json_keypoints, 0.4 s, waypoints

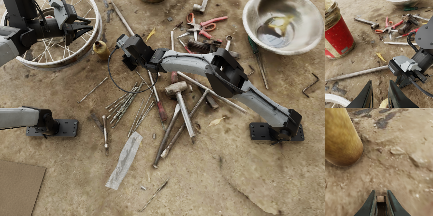R 335 176 2, 48 64 -60, 80 -59 0, 14. L 324 264 213, 46 -80 -39, -89 -41 -21, 21. Camera -141 -11 767, 29 2 -96, 2 -100 -1
{"right": {"points": [277.6, 98.9, 73.6, 321.1, 186.2, 1.7, 348.3, 166.1, 1.7]}, "left": {"points": [269.0, 359.6, 260.0, 305.5, 255.6, 208.2, 342.2, 272.3, 216.9]}}

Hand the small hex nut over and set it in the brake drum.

{"right": {"points": [272.4, 77.2, 117.3, 315.5, 158.4, 38.8, 338.3, 141.1, 38.7]}, "left": {"points": [269.1, 359.7, 259.9, 305.3, 255.5, 208.2, 342.4, 272.4, 217.0]}}
